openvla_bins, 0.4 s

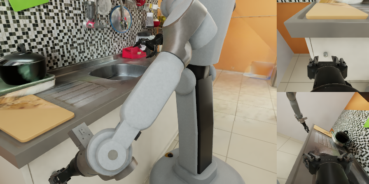R 6 -225 1018, -69 54 -48, -71 -65 29, 101. L -248 258 560, -66 45 60, 51 -31 80, 59. Camera 304, 0 -93 -37

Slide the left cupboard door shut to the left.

128 128 128 128 128 128 255 158 109 100 127 128 127 150
